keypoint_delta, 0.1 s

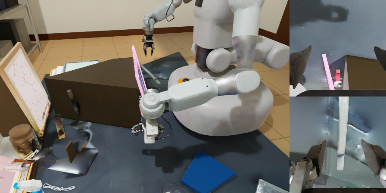R 36 641 1683, 1 100 -6, 92 2 40, 53. L 10 690 711, -5 91 40, -100 -3 -6, 92. Camera 818, 0 54 84, 100 0 0

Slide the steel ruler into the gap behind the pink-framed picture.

R500502510508501501500499496 L500501495503502500503498502
